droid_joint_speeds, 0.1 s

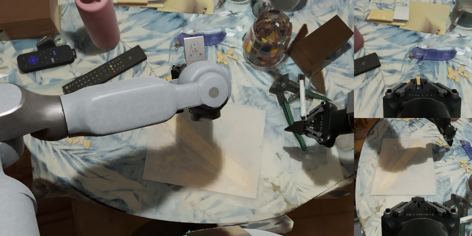R joints -71 6 1 119 31 -20 -38, 295 -222 94, 16 55 -82, 96 -28 0, 0. L joints 8 -71 66 -92 -120 1 -74, 497 -28 26, 51 0 -86, 1 -100 0, 9. Camera 98 47 1018, 26 -3 -96, -12 -99 0

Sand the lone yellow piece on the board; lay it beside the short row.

[0.00, 0.00, -0.01, -0.01, 0.00, 0.01, 0.00, 1.00, -0.13, -0.02, 0.16, 0.04, -0.13, -0.10, 0.10, 1.00]
